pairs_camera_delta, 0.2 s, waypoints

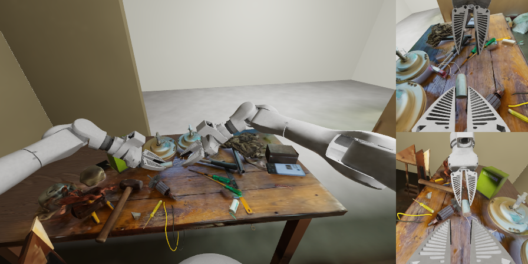R -61 121 711, -76 56 32, -16 -65 74, 44. L -166 151 733, 68 45 58, 21 64 -74, 25. Base. Camera 595, -4 -87 -49

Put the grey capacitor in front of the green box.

R: position x=+14 y=+12 z=-7 rotation rx=+0.7 ry=-1.8 rz=-4.3 grip=+1 | L: position x=-26 y=-1 z=+10 rotation rx=-1.0 ry=-5.3 rz=-4.6 grip=-25
